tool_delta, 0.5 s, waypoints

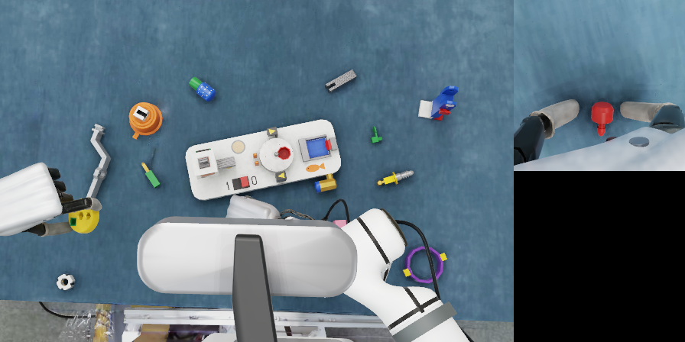R -16 1108 49, -4 99 -17, -95 2 30, 38, tips -2 90 130, -16 123 152, -14 79 81, -30 80 71, -46 83 61. L -273 828 56, 57 78 -25, 78 -42 45, 52, tips 2 83 133, 19 131 150, 18 80 82, 34 81 71, 54 79 71. Camera 1120, 0 99 15, 100 0 0

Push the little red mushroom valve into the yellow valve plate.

R500501499500500499462t502506492i499490497l500500500 L500500500500500500453t500500500i500500500
